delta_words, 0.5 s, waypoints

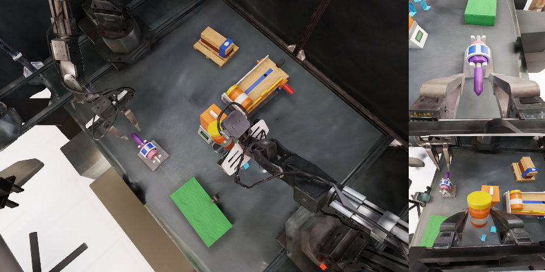R 39 632 194, -56 67 50, 68 2 74, 47. L -228 710 229, 56 63 -53, -69 1 -72, 36. Camera 793, -1 96 29, 100 1 0

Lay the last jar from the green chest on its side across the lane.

R right 80 away 140 tipnear 27 cw 3 tipright 22 close 44 L left 1 up 1 near 1 tipaway 0 open 1
